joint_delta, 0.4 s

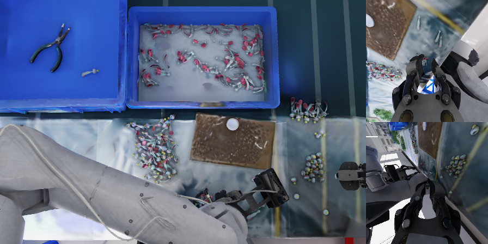R joints -83 -3 52 -88 50 -32 67, 250 -329 113, 0 87 -49, 0 -49 -87, 10. L joints 20 -87 14 -110 28 49 -67, 179 -109 77, 14 -24 -96, -88 -48 -1, 17. Camera 236 2 898, 16 0 -99, 1 -100 0

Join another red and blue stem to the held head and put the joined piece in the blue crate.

R499500500500500499500490 L546447508556535505488499
